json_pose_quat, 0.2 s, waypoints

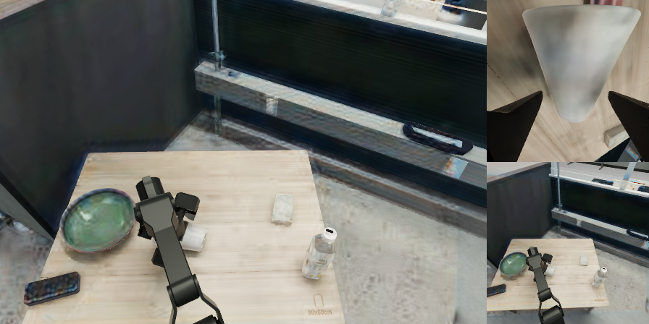R 506 148 67, 29 -18 -94, 88 -33 34, 85. Camera 99 37 841, 65 -6 -76, -7 -100 3
{"arm": {"position": [0.506, 0.148, 0.067], "rotation": [0.161, 0.814, 0.554, 0.071], "gripper": 0.085}}

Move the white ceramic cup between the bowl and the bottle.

{"arm": {"position": [0.510, 0.146, 0.054], "rotation": [0.159, 0.813, 0.555, 0.070], "gripper": 0.086}}
